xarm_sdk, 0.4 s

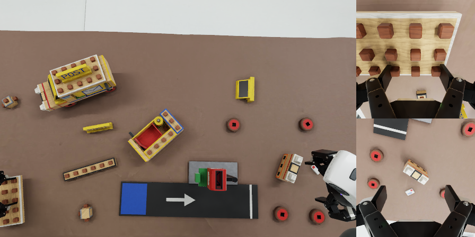R 385 -343 291, 0 0 -100, 98 20 1, 87. L 327 548 57, 5 -26 -96, 99 15 1, 78. Camera 450 10 878, 15 -2 -99, 0 -100 2
right.set_servo_cartesian([385.5, -343.0, 290.7, 179.7, 0.0, 101.3])
right.set_gripper_position(845)
left.set_servo_cartesian([326.8, 547.9, 56.8, 179.5, 15.3, 98.6])
left.set_gripper_position(754)

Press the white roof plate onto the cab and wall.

right.set_servo_cartesian([385.3, -343.2, 290.8, 179.6, -0.1, 101.3])
right.set_gripper_position(850)
left.set_servo_cartesian([344.1, 492.5, 79.1, 179.4, 14.3, 93.9])
left.set_gripper_position(365)
